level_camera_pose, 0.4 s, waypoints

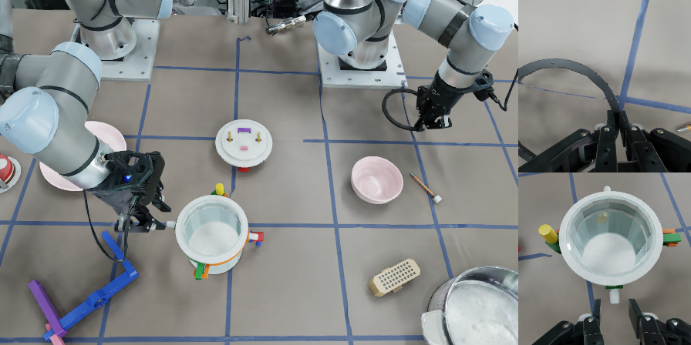R -152 674 287, 41 91 -6, -16 1 -99, 34. L 452 741 581, 0 100 0, 21 0 -98, 9. Camera 801, 5 86 50, 100 -5 0
R462668322541591494484501401034 L613685395500600500521500402009

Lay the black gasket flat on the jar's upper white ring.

R462669322541591494484501401034 L606673363499600500537500407000
